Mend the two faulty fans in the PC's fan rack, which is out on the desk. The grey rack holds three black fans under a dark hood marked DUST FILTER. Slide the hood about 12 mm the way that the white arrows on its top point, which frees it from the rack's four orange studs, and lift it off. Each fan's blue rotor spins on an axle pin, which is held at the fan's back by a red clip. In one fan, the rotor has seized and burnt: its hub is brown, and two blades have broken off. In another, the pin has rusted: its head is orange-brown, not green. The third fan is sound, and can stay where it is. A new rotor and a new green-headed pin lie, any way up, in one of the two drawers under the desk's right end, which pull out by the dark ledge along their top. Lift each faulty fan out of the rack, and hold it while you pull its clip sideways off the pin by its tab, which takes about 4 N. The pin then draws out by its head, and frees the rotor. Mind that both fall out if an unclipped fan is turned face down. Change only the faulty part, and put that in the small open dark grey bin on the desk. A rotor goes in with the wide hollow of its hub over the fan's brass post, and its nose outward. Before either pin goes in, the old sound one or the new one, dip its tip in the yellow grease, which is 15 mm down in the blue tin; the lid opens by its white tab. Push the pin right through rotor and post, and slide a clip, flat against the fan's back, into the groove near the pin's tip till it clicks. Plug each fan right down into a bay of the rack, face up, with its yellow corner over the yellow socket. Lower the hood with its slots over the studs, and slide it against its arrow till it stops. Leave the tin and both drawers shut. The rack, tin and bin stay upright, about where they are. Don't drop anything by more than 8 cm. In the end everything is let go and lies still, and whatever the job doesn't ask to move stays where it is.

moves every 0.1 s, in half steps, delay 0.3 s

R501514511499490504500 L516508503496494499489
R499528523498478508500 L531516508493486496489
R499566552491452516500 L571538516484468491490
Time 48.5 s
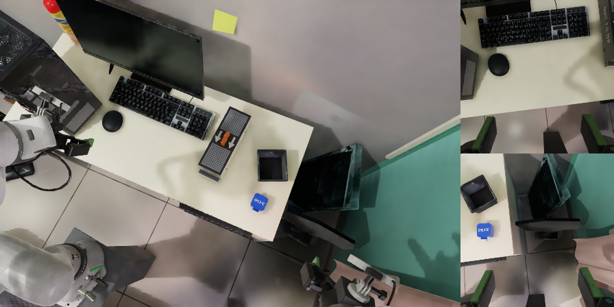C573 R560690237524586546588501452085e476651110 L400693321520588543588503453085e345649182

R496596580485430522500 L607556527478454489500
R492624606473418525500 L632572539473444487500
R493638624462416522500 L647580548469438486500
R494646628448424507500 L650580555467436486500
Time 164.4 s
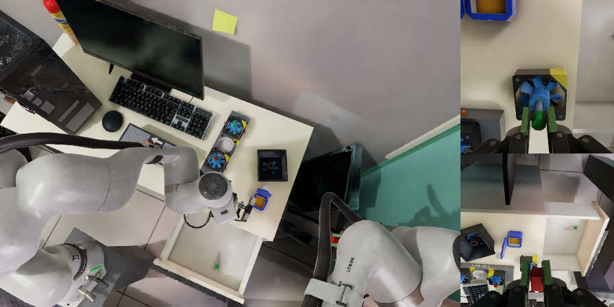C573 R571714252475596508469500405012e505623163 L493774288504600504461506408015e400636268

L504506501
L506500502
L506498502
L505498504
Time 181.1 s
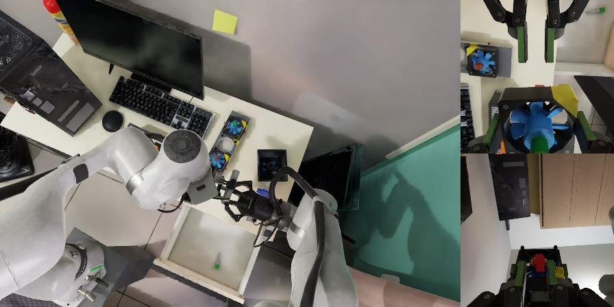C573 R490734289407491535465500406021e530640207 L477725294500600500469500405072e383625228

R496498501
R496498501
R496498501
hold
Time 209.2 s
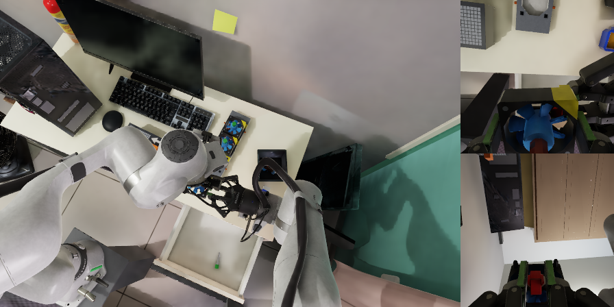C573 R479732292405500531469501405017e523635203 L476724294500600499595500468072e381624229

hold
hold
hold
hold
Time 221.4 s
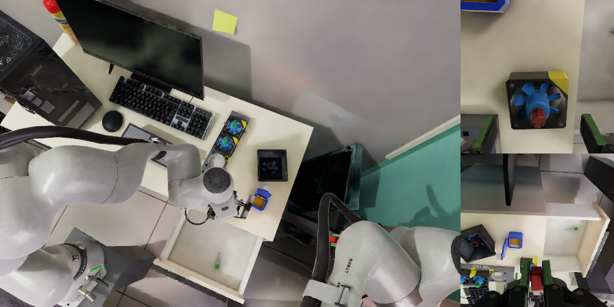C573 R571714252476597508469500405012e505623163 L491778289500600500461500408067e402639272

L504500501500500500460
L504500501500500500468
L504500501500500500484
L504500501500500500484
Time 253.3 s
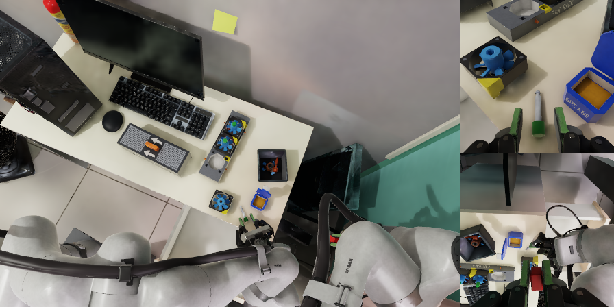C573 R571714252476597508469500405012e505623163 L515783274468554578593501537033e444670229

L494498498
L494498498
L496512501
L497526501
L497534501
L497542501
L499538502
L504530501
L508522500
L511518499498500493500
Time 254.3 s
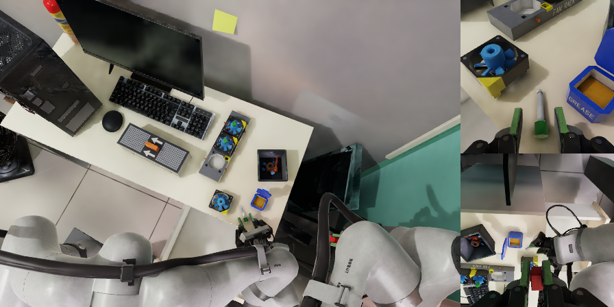C573 R571714252476597508469500405012e505623163 L513786274467553578593502537033e444671229

L511518499498500493500
L509516499
L504512499
L504508499
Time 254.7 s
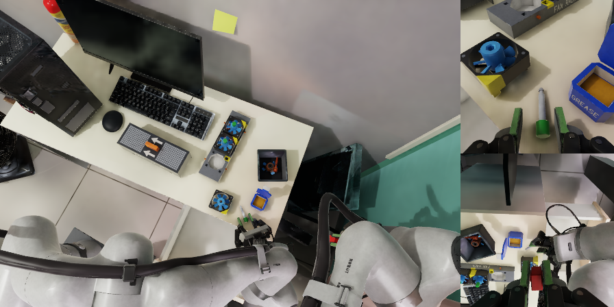C573 R571714252476597508469500405012e505623163 L514787274468554578593502537033e444672229

L504504501
hold
hold
hold
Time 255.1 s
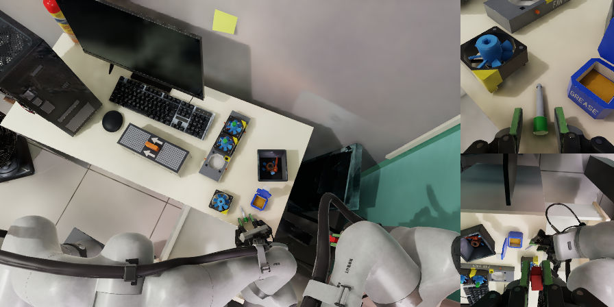C573 R571714252476597508469500405012e505623163 L514788274469554578593500537033e445673229

hold
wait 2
L498500499499500502466
L498500499499500502466
L498500499499500502467
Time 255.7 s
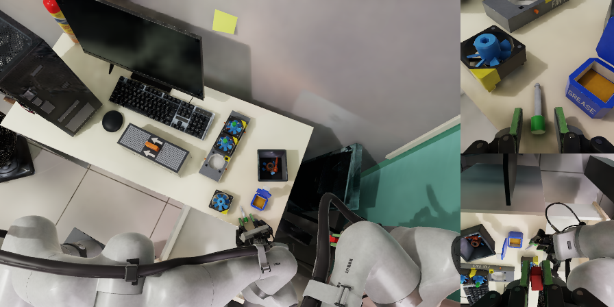C573 R571714252476597508469500405012e505623163 L514788274469554578593500537033e445673229

L498500499499500502483
L498500499499500502485
L498500499499500502485
L498482499499500502485
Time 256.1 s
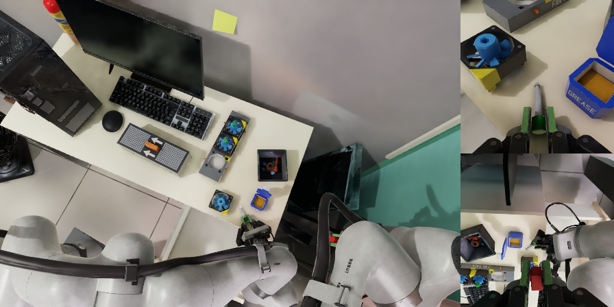C573 R571714252476597508469500405012e505623163 L514788274469554578593500537014e445672229

L498466499
L498432499
L496400499
L494358498
L489330495
L483318493
L475320492
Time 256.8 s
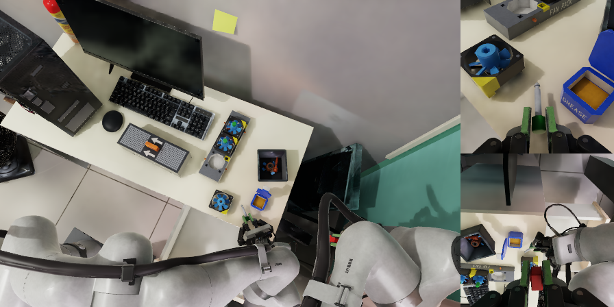C573 R571714252476597508469500405012e505623163 L516782275469554578593499538014e443670229

L474342496484512505490
L477364499470524509490
L484408510450542514490
L492444519433554515490
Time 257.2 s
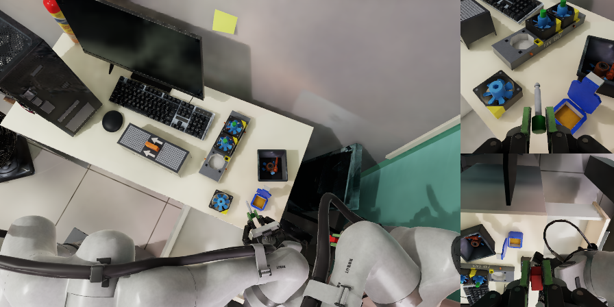C573 R571714252476597508469500405012e505623163 L519754275469555578593500537014e435657231

L494474525422562516490
L494490527418566514490
L497496522418568514490
L501498517419570512490
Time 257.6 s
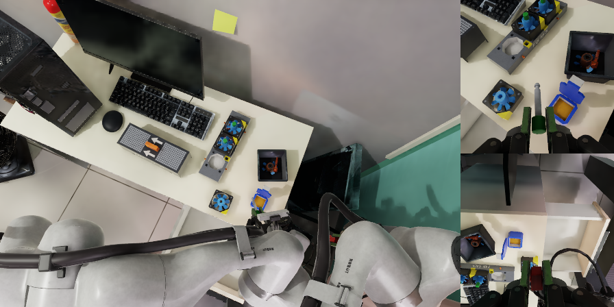C573 R571714252476597508469500405012e505623163 L521743277478571567598513518014e427646236

L507502511421570513490
L514506510421570511490
L519538506432560508490
L525570506443552508490
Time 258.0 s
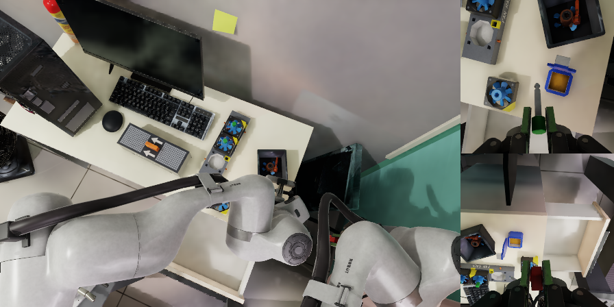C573 R571714252476597508469500405012e505623163 L523744283489595529594520472014e419641248

L522600496464534508490
L521612488479520506490
L518598483491510503490
L516576482496506499490
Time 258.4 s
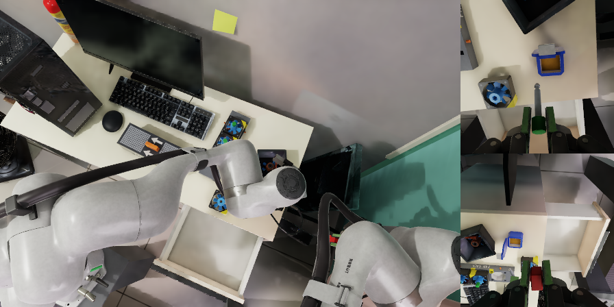C573 R571714252476597508469500405012e505623163 L524751287489599501582510444014e421644257

L512544487499506497490
L509522492
L506504495
L506496495
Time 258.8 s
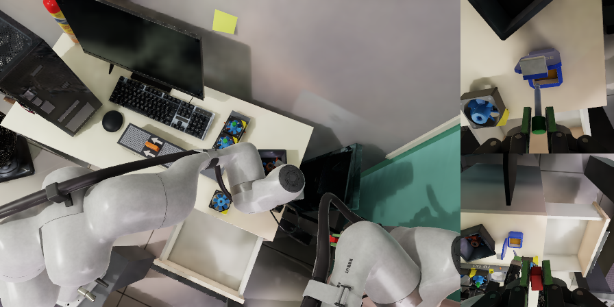C573 R571714252476597508469500405012e505623163 L525765285487599497581509442014e426651261

L506496495
L506496495
L506496495
L503496497
L501496498
hold
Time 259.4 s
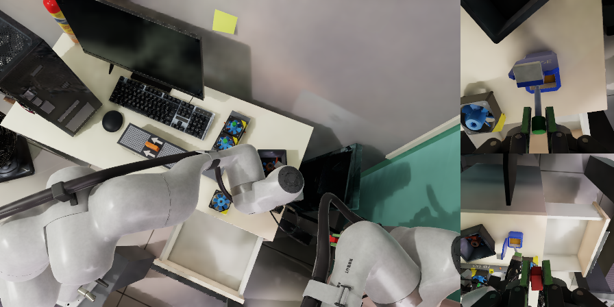C573 R571714252476597508469500405012e505623163 L525767285488599497580508441014e427652261

L497496503
L497498503
L497498501
L497498501
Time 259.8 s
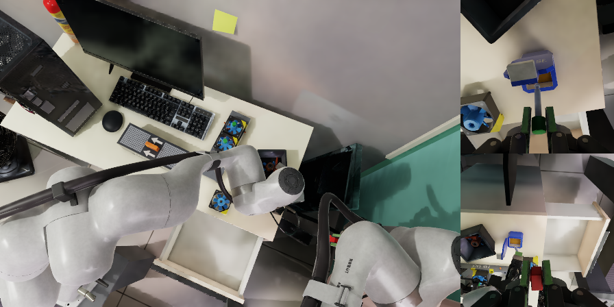C573 R571714252476597508469500405012e505623163 L526767284488599497579508440014e427652261

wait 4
L499510502499498497490
L499522502
L499536502499498496490
L497548503
L497556503
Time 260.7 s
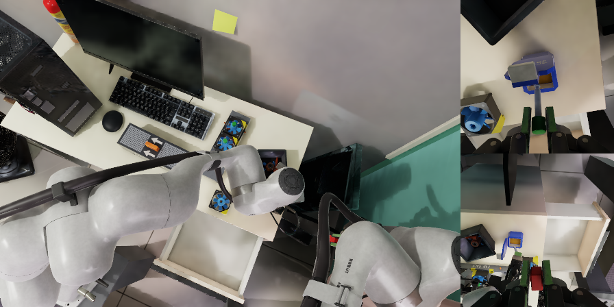C573 R571714252476597508469500405012e505623163 L526767285489599498579508440014e427652261

L496560505
L496552505
L498542506
L498530506
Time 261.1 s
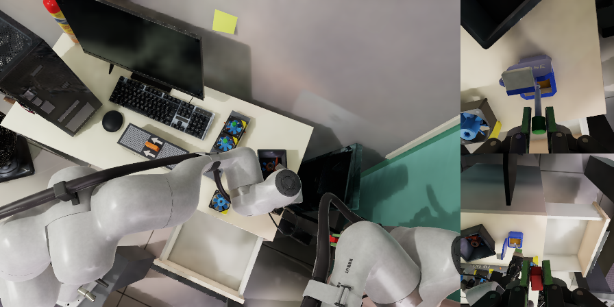C573 R571714252476597508469500405012e505623163 L527772284490600498579506439014e428653261

L498520506
L498516508
L498514508
L498514506
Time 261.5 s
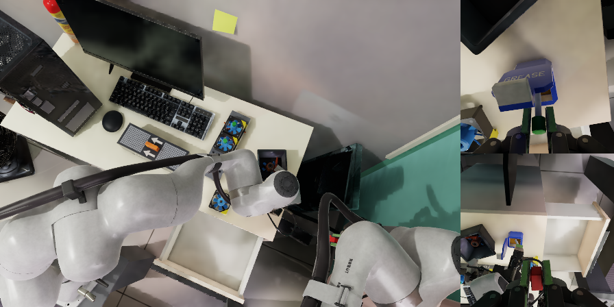C573 R571714252476597508469500405012e505623163 L526776284490599497579506439014e429655262

L499512504
L500506500
hold
hold
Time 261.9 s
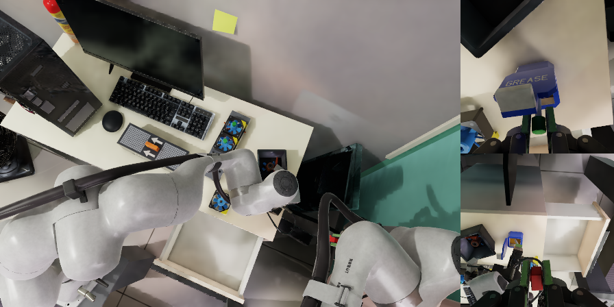C573 R571714252476597508469500405012e505623163 L526777285490599497579506440014e429655262

hold
hold
hold
hold
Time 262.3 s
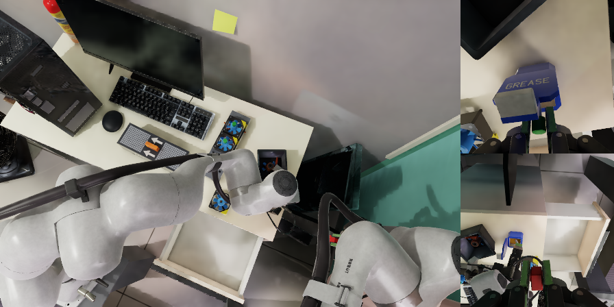C573 R571714252476597508469500405012e505623163 L526778285490599497580506440014e430656263

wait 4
L501480498
L501462498
L498428499
L494400498
L478394497496516507490
L463400497494532513490
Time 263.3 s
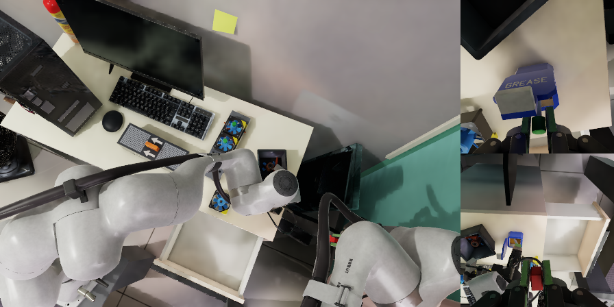C573 R571714252476597508469500405012e505623163 L527775285492600498580506440014e428654262

L442434499490562520490
L428464503488582526490
L422488503487596529490
L420500502486600531490
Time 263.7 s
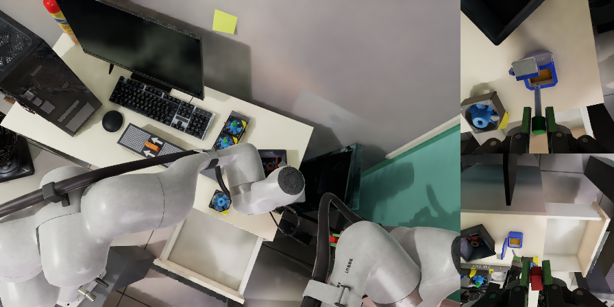C573 R571714252476597508469500405012e505623163 L524759285487599499572509431014e425649261

L420502502484602533490
L416502501484604533490
L412502500484604533490
L408500499486604533490
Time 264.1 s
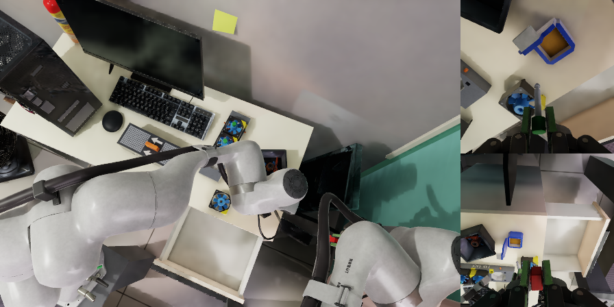C573 R571714252476597508469500405012e505623163 L514758287473596505529513405014e423647261

L406500498486602533490
L404500500486600533490
L415512499487582527490
L427526498489564522490
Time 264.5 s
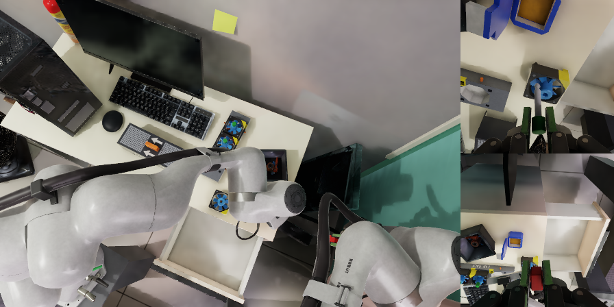C573 R571714252476597508469500405012e505623163 L505759288464592517476508403014e421646260

L448528499492540512490
L465528499494524506490
L477518499494514505490
L483508501495510503490
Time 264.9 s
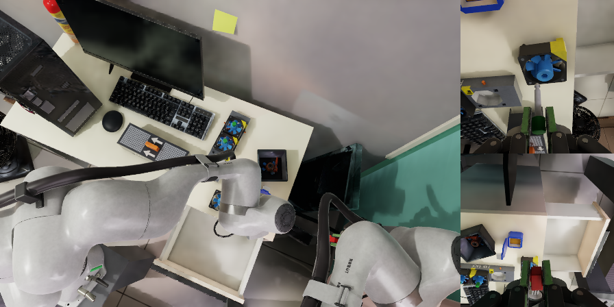C573 R571714252476597508469500405012e505623163 L496762287461588527444501417014e419643259

L487502500495508503490
L487502500493508502490
L488502498493508502490
L488502498493508502490
